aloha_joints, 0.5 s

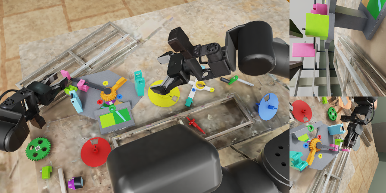R joints -83 -82 65 -138 -99 45 0, 387 -123 327, 45 69 -57, 84 -55 0, 106. L joints -55 63 -63 -99 -111 -13 13, 581 181 206, 66 -68 -30, 71 70 -3, 42. Camera 12 44 877, 48 -18 -86, -35 -94 0
[-0.959, 1.094, -1.093, -1.726, -1.937, -0.224, 0.221, 0.39, -1.449, -1.427, 1.137, -2.408, -1.733, 0.777, 0.002, 1.00]

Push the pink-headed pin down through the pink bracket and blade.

[-0.994, 1.321, -1.006, -2.071, -1.610, -0.395, -0.058, 0.40, -1.449, -1.427, 1.137, -2.408, -1.733, 0.777, 0.002, 1.00]
